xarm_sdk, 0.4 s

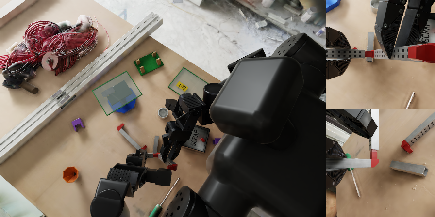R 147 148 136, -20 71 -68, -69 -59 -42, 18. L 225 200 110, 10 -31 -95, -50 81 -32, 18. Camera 137 185 964, 17 -22 -96, -79 -62 0
right.set_servo_cartesian([146.6, 148.4, 136.3, -148.3, 37.1, -28.9])
right.set_gripper_position(148)
left.set_servo_cartesian([225.4, 200.4, 110.4, -161.4, -4.1, -149.9])
left.set_gripper_position(148)

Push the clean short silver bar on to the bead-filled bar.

right.set_servo_cartesian([146.5, 148.1, 135.9, -148.3, 37.1, -28.9])
right.set_gripper_position(0)
left.set_servo_cartesian([215.0, 192.0, 105.5, -161.3, -4.6, -150.1])
left.set_gripper_position(0)
